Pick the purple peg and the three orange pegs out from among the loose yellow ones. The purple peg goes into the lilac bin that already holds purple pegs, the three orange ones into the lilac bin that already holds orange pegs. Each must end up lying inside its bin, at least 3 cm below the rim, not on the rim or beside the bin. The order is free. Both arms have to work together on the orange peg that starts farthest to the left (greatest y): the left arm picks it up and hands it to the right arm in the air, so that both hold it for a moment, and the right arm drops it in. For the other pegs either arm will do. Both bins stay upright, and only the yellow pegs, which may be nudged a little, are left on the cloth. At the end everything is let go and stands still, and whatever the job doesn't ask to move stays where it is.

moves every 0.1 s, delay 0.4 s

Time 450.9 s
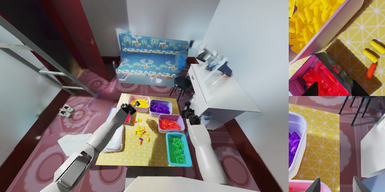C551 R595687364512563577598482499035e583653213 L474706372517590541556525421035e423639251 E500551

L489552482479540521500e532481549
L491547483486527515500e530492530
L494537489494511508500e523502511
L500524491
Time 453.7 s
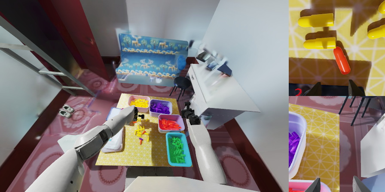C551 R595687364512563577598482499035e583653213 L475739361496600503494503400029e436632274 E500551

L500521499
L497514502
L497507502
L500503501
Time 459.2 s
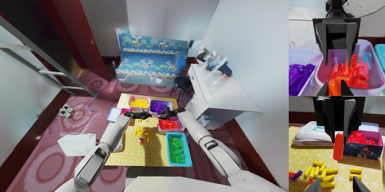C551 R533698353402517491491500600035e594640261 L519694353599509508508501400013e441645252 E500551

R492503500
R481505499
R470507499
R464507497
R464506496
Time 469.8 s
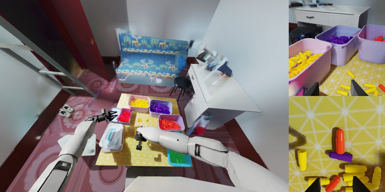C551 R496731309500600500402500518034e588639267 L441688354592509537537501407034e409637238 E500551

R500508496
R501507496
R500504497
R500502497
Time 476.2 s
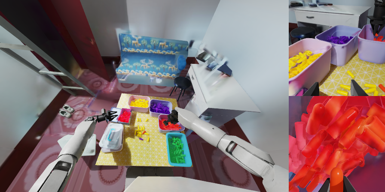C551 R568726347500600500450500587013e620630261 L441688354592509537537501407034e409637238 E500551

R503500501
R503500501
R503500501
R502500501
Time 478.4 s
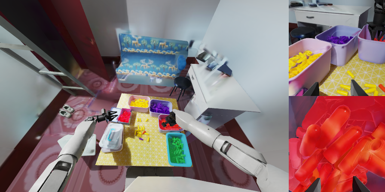C551 R566730346499600499449500586034e617632261 L441688354592509537537501407034e409637238 E500551

R482447489500506504500
R471452479500509505500
R452473465498511507500
R441493454497511508500
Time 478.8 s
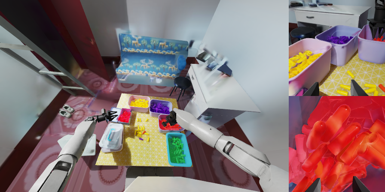C551 R565723346499600499450500587034e619631260 L441688354592509537537501407034e409637238 E500551

R436504449496512509500
R435505450496513510500
R435502455497513510500
R436502456498514510500
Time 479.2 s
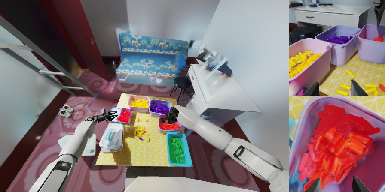C551 R555705340492600501464496593034e624630256 L441688354592509537537501407034e409637238 E500551

R435505456498513510500
R435509454497513510500
R441528465496511509500
R446543477496511508500e443526464
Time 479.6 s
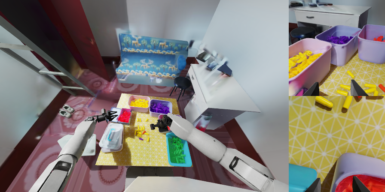C551 R532707323481598500482496598034e617638246 L441688354592509537537501407034e409637238 E500551

R464554493497509506500e445521474
R475556503498507505500e451515484
R483551501497503502500
R487539502
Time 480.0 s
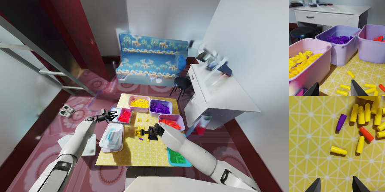C551 R512710311471596503498496600034e606646235 L441688354592509537537501407034e409637238 E500551

R492525505
R493515507
R494509504
R493507502
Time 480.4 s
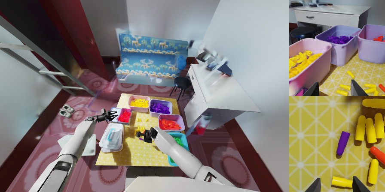C551 R502732311466594503507500600034e587652229 L441688354592509537537501407034e409637238 E500551

R496505500
R497504500
R497502501
R497501500
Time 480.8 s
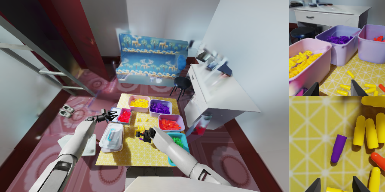C551 R501738313466594503507499600034e583652231 L441688354592509537537501407034e409637238 E500551

R496500500
R496500500
R496500500
R498500500
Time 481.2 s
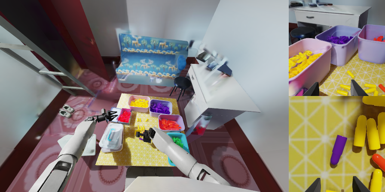C551 R501739313467594503507500600034e582652231 L441688354592509537537501407034e409637238 E500551

hold
hold
hold
R498504500500501500495
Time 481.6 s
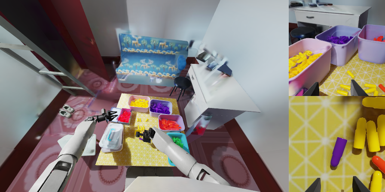C551 R500739313466594503507500600034e582652231 L441688354592509537537501407034e409637238 E500551

R497506500500501500495
R492514500500501501500
R487519500499502501500
R487522499
R487520499
R490515500
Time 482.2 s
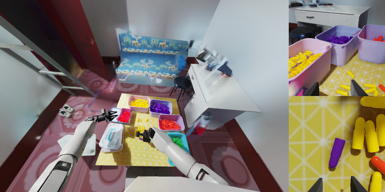C551 R500741314466594504508499600030e580652232 L441688354592509537537501407034e409637238 E500551

R494512500
R497507500
R498504500
R498502500
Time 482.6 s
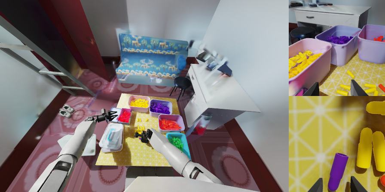C551 R496748314465594503510500599030e574652233 L441688354592509537537501407034e409637238 E500551

R499502500
R499502500
R499502500
R499502500
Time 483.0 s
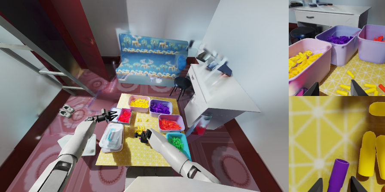C551 R495750314465594503510501599030e572652234 L441688354592509537537501407034e409637238 E500551

R499502500
R499502500
R499502500
R499502500501500500495
R499502500501500500495
R499502500501500500493
R499502501501500500493
R499502501501500500493
R499502502501501500493
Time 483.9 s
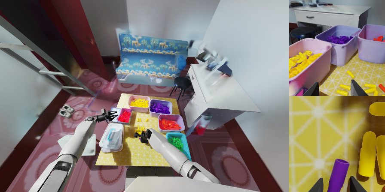C551 R495750314465594503510501599027e572652234 L441688354592509537537501407034e409637238 E500551

R499502502502501500493
R499502502502500500493
R500502503502500500494
R500502504502500500495
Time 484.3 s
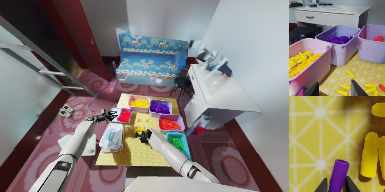C551 R495750314465594502510502599019e572652234 L441688354592509537537501407034e409637238 E500551

R500502503502500500495
R501497503503500500507
R502492503
R507472500501498498500
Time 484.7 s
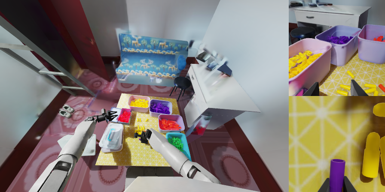C551 R495750313465593501510503599014e572652234 L441688354592509537537501407034e409637238 E500551

R511454497501496497500
R515441500503490496500
R519437501504485494500
R523437508506481492500
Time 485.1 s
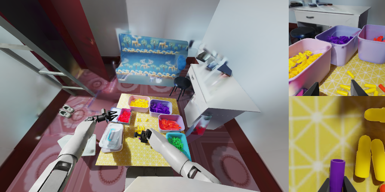C551 R494747315464593504510500599014e574652234 L441688354592509537537501407034e409637238 E500551

R525437519508480492500
R532451537508479492500
R535464547508479492500
R526482537505487494500
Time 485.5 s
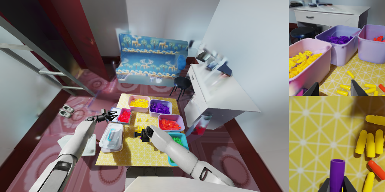C551 R498726312470595500493498600014e587650236 L441688354592509537537501407034e409637238 E500551

R527493539505486493500
R530502541504480491500
R535503550506477489500
R538495564508478490500
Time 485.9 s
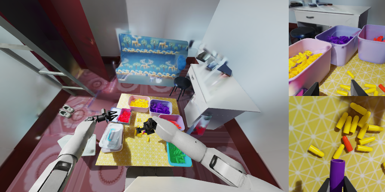C551 R507707324478597502465490593014e600643251 L441688354592509537537501407034e409637238 E500551

R539495564508478490500
R538498560507477490500
R536498558507478491500
R536498559506479491500
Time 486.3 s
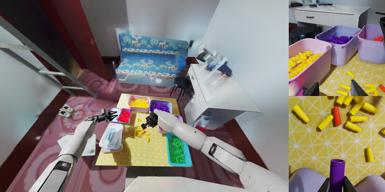C551 R516708339487599504439489578014e602636264 L441688354592509537537501407034e409637238 E500551

R537500560506481491500
R537501563506482492500
R528517553505484493500
R523532543504487493500
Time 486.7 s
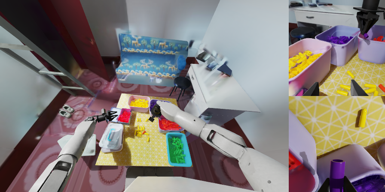C551 R530708362496599511416491553014e602627277 L441688354592509537537501407034e409637238 E500551

R511539522502493496500
R501538506500497498500
R497524500
R497513499
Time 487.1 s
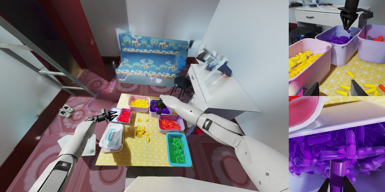C551 R544712385502598519405496530014e597620288 L441688354592509537537501407034e409637238 E500551

R498504499
R502502500
R504501500
R504501500
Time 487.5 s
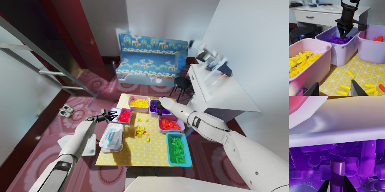C551 R545724388503598520403498525014e586620291 L441688354592509537537501407034e409637238 E500551

R504501500
R504502500
R504502500
hold
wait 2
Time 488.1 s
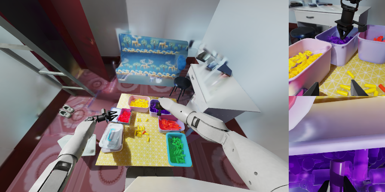C551 R544725388503598520403498525014e585620291 L441688354592509537537501407034e409637238 E500551

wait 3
R500501500500500500521
R500500500500500500521
R500501500500500500515
hold
hold
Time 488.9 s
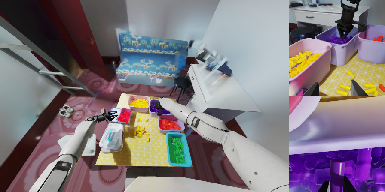C551 R545725388503598520403498525017e585620291 L441688354592509537537501407034e409637238 E500551

hold
hold
R499495500
R499491500
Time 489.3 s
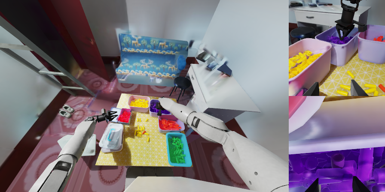C551 R545725388504598520403498525034e586620291 L441688354592509537537501407034e409637238 E500551

R496471496499503501500
R492455491498506502500
R475457478497511505500
R464470464495515505500
R451492449492517506500
R441505441490517508500
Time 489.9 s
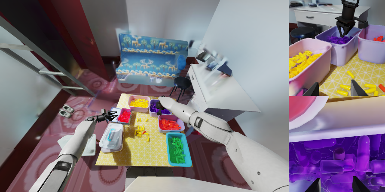C551 R544718386505598518404500528034e589620290 L441688354592509537537501407034e409637238 E500551

R441507443490519508500
R443504447491520508500
R448509448491520507500
R450515447491520507500
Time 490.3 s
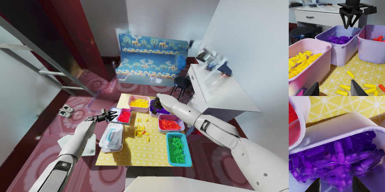C551 R533706374502599511413497550034e595623285 L441688354592509537537501407034e409637238 E500551

R460534447491518507500
R468547447492517507500
R481554454493513505500
R491556460494510503500
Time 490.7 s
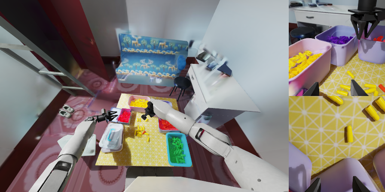C551 R513708356494600500432496574034e588632277 L441688354592509537537501407034e409637238 E500551

R496546472496506501500
R497535480498503501500
R494522487
R494515490
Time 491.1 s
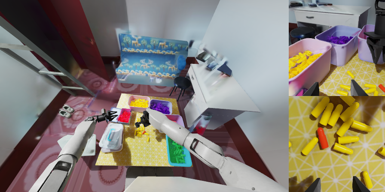C551 R502724338485599493449499586034e581640266 L441688354592509537537501407034e409637238 E500551

R495510493
R495508494
R497506496
R498505496
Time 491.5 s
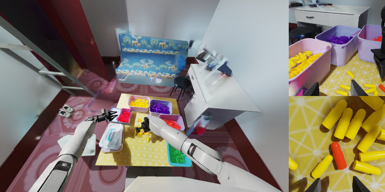C551 R503736331485599491453501588034e578643261 L441688354592509537537501407034e409637238 E500551

R498502498
R497501498
R497501499
R497501499
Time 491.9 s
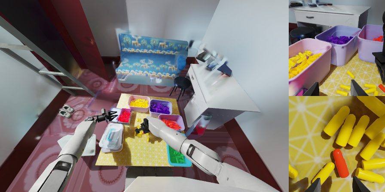C551 R501739330484598491453500588034e577644260 L441688354592509537537501407034e409637238 E500551

R498501499
R499501499
hold
hold
hold
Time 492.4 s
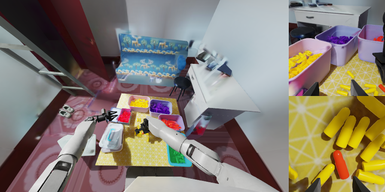C551 R501739330484598491453500588034e577644260 L441688354592509537537501407034e409637238 E500551

hold
R498503500501499498495
R497506501502499497495
R493510501504499493500
R490512503506499490500
R490515503506498491500
R491517502505498493500
R498516503503500496500
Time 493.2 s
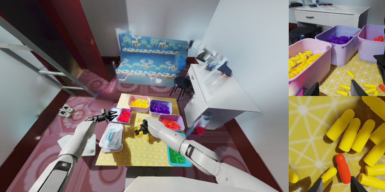C551 R501741328486599492452501588030e576644260 L441688354592509537537501407034e409637238 E500551

R500514502
R502509502
R502505502
R501502502
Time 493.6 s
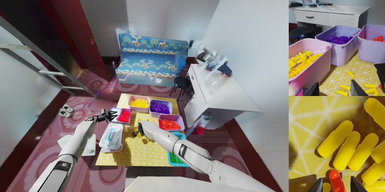C551 R497747328498600500449500586030e567643261 L441688354592509537537501407034e409637238 E500551

R499500502
R498499502
R498499502
R499500502
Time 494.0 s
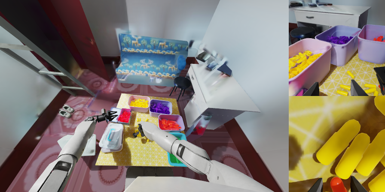C551 R499751329500600500450500587030e565643261 L441688354592509537537501407034e409637238 E500551

hold
hold
hold
hold
R501501500499500500495
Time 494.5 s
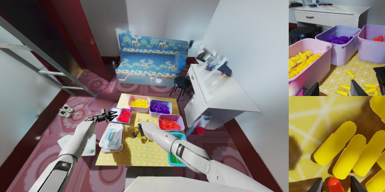C551 R498751329499600500450500587030e564643261 L441688354592509537537501407034e409637238 E500551

R501501500499500500495
R500501500500500500493
R499500500500500500493
R499501499500500500493
R500501499500500500493
R500501500500500500493
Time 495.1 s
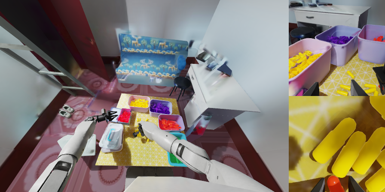C551 R498751329500600500450500587025e564643261 L441688354592509537537501407034e409637238 E500551

R500501500500500500493
R500501499500500500493
R499501500500500500495
R500501500500500500507
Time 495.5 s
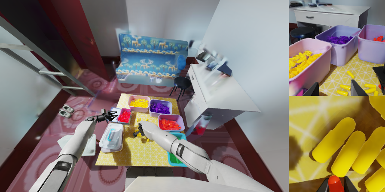C551 R498751329500600500450500587016e564643261 L441688354592509537537501407034e409637238 E500551

R500496500
R500491500
R500470500500501500500
R503453500
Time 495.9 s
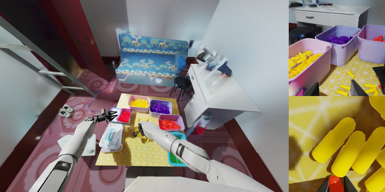C551 R498751329500600500450500587016e564643261 L441688354592509537537501407034e409637238 E500551

R505439502501504500500
R508434504501507499500
R516434508501508500500
R523436511502508500500
